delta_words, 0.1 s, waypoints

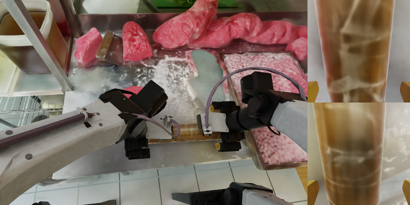R 233 519 181, -18 97 15, -7 -16 98, 94. L -10 522 156, 14 98 13, 7 12 -99, 88. Camera 561, 5 89 46, 100 -5 0

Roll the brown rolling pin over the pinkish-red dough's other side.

R down 16 near 5 tipnear 1 open 1 L right 3 down 14 away 1 tipaway 1 tipright 1 open 1
